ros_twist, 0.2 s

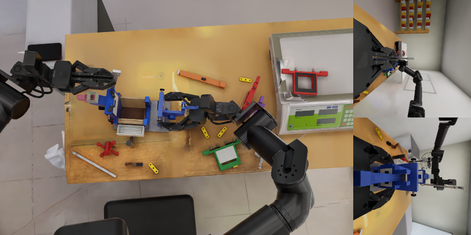R 452 -141 86, 13 96 -27, 99 -13 0, 80. L 513 -13 264, -12 -99 -2, -99 12 0, 8. Camera 206 -187 1113, 21 -1 -98, -6 -100 0

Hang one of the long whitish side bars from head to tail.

right_twist: {linear: {x: 0.000, y: 0.000, z: 0.000}, angular: {x: 0.00, y: 0.00, z: 0.00}}
right_gripper: {position: 0.039}
left_twist: {linear: {x: -0.007, y: -0.060, z: -0.018}, angular: {x: 0.64, y: -0.08, z: -0.02}}
left_gripper: {position: 0.000}
